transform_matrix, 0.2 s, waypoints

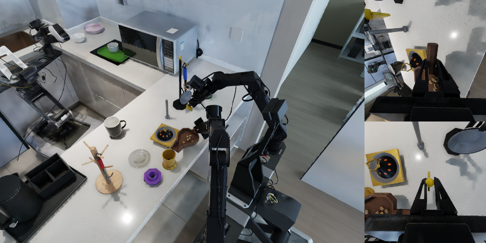R 461 -147 167, 57 4 -82, 0 -100 -5, 15. L 359 -63 107, 67 -18 -72, -72 7 -69, 18. Camera -49 611 996, 41 -55 -73, -80 -60 1
right matrix: 0.822 -0.003 0.569 0.461 -0.033 -0.999 0.043 -0.147 0.568 -0.054 -0.821 0.167; gripper: 0.015
left matrix: -0.173 -0.719 0.674 0.359 -0.982 0.072 -0.175 -0.063 0.077 -0.692 -0.718 0.107; gripper: 0.018

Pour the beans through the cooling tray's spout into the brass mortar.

right matrix: 0.823 0.002 0.568 0.460 -0.029 -0.999 0.045 -0.145 0.568 -0.054 -0.822 0.166; gripper: 0.000
left matrix: -0.171 -0.710 0.683 0.365 -0.983 0.076 -0.166 -0.057 0.066 -0.700 -0.711 0.112; gripper: 0.000
